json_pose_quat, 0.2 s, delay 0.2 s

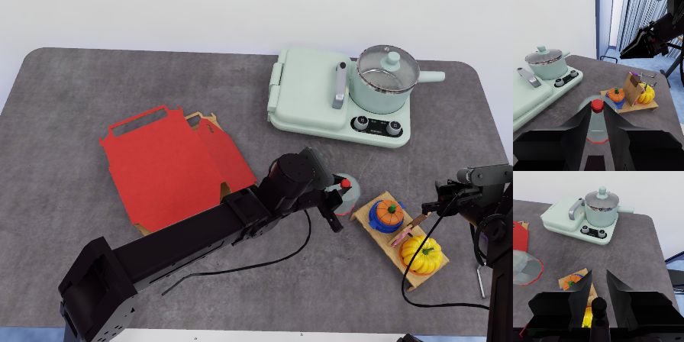R 323 -400 191, 76 8 -64, 12 -99 3, 25. L 329 -199 182, 36 -84 -40, -92 -40 0, 19. Camera 0 2 850, 48 -4 -88, -2 -100 3
{"right": {"position": [0.323, -0.400, 0.191], "rotation": [0.013, -0.903, -0.062, -0.424], "gripper": 0.025}, "left": {"position": [0.329, -0.199, 0.182], "rotation": [0.302, 0.699, -0.459, 0.458], "gripper": 0.019}}

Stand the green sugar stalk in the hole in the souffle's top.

{"right": {"position": [0.332, -0.417, 0.194], "rotation": [0.067, -0.888, -0.178, -0.419], "gripper": 0.026}, "left": {"position": [0.310, -0.240, 0.207], "rotation": [0.283, 0.716, -0.430, 0.471], "gripper": 0.000}}
